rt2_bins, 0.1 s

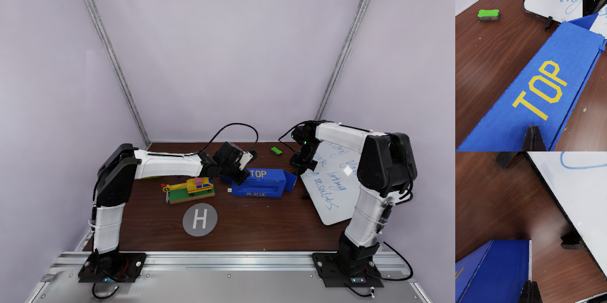R 321 -322 112, -7 5 -100, -61 -79 0, 2. L 303 -84 137, 40 -66 -64, -86 -52 -1, 0. Camera -171 0 651, 78 1 -63, 0 -100 -1

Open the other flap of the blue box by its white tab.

0 130 128 128 129 127 135 255 128 128 128 128 128 128 255
